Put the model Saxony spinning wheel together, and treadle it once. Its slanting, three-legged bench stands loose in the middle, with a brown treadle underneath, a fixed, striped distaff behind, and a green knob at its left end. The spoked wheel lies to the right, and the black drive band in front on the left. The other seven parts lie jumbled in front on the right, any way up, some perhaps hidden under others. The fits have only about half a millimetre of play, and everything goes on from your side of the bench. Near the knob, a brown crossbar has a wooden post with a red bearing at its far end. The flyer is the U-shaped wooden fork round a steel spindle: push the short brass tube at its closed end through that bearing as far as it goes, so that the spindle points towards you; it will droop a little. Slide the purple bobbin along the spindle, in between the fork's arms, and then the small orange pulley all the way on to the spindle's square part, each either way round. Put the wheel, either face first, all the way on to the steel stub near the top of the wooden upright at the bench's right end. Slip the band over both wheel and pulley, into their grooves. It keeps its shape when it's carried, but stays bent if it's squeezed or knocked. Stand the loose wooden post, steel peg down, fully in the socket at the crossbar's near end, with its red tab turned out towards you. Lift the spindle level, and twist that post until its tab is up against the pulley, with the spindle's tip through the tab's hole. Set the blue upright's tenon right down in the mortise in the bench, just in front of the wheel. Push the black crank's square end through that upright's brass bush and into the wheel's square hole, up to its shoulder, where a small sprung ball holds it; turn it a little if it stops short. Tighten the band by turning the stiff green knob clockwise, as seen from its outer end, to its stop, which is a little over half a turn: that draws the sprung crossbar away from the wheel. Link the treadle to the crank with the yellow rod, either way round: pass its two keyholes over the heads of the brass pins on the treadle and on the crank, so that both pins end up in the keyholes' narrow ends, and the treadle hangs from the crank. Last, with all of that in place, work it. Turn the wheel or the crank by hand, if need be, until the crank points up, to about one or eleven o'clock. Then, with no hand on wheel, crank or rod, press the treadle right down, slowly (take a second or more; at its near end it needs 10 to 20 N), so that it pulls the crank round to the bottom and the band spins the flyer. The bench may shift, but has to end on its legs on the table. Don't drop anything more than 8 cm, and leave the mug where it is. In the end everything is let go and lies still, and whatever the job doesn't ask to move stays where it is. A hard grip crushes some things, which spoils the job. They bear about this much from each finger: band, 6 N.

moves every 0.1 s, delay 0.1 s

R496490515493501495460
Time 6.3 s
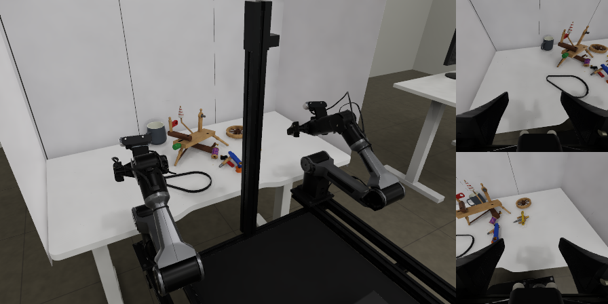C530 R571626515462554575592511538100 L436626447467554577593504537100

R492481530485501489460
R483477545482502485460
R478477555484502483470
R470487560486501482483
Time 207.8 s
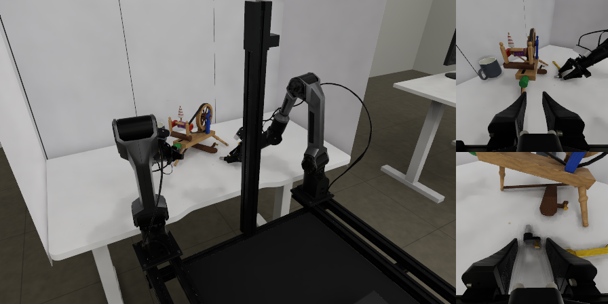C530 R503669535422559521528503596050 L453641503531537587594502466029

R492499502
R493496502
R494495501
R494495501
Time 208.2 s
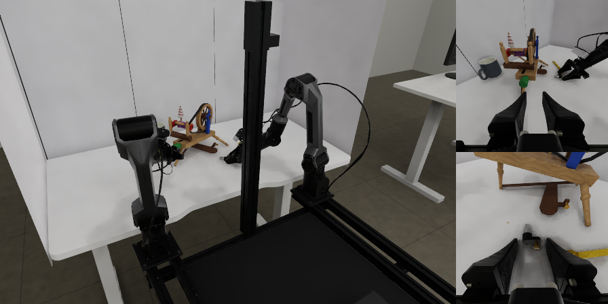C530 R503671536422559521528503596050 L453641503531537587594502466029

R494496501
R495496501
R497498500
hold
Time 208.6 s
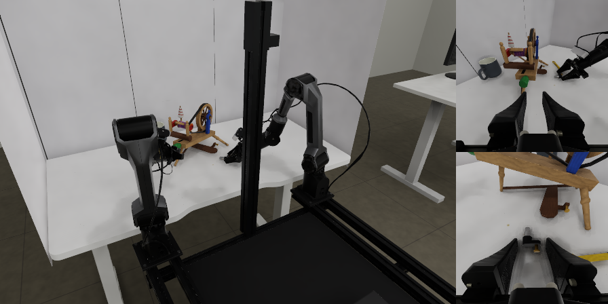C530 R502670536421558521527502596050 L453641503531537587594502466029

hold
hold
hold
R500500500500501500470
R500500500500501499470
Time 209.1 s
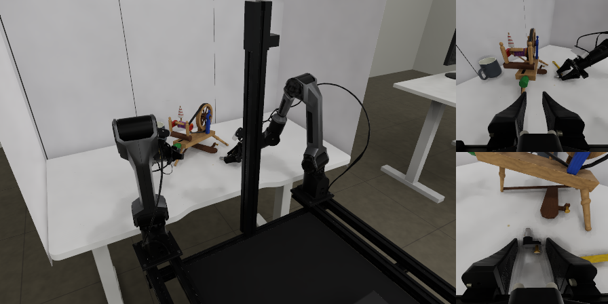C530 R501670536421558521527502596044 L453641503531537587594502466029

R500500500500500499483
R501500501500500499489
R501500501500500499489
R501500501500501500489
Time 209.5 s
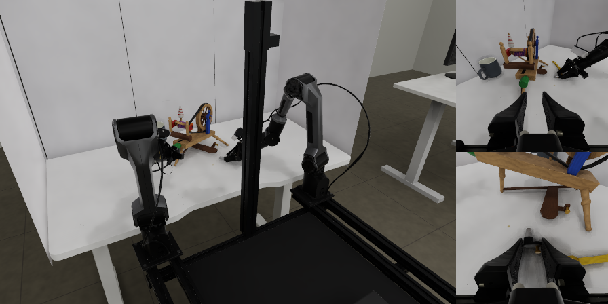C530 R501670536421558521527502596032 L453641503531537587594502466029

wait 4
R505492500
R509483499
R505473504506500501490
R500468508512500502490
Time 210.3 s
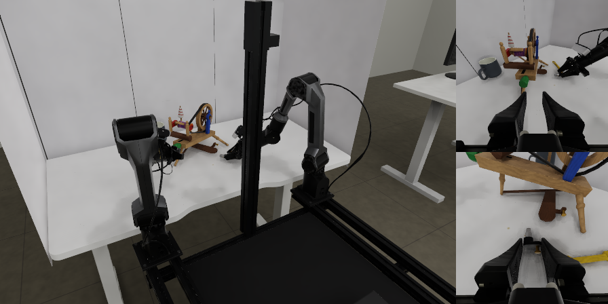C530 R502666537421557522527501596032 L453641503531537587594502466029

R493463515519501504490
R487457521524502506490
R482452527529504506490
R481450531531506505490
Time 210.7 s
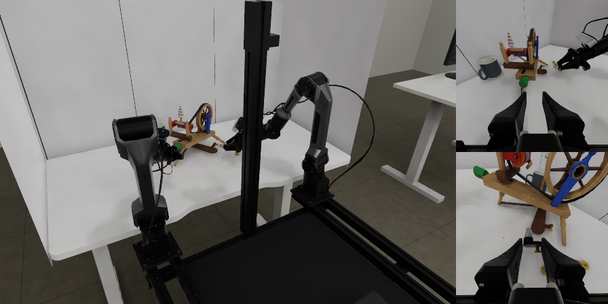C530 R500657540420551531528486595032 L453641503531537587594502466029

R484452531531508502490
R488454530530510500490
R493458526528512497490
R496461524526513495490
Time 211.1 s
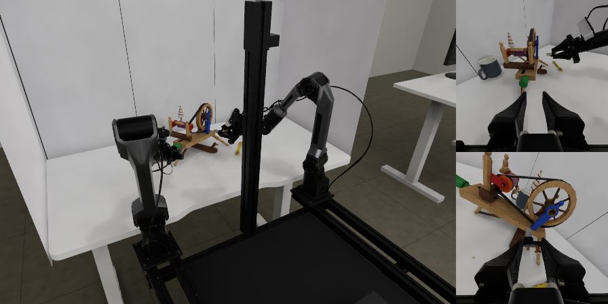C530 R494643551423535553534453581032 L453641503531537587594502466029

R500465520523513492490
R502469518521514490490
R504476513517513488490
R506481510514513486490
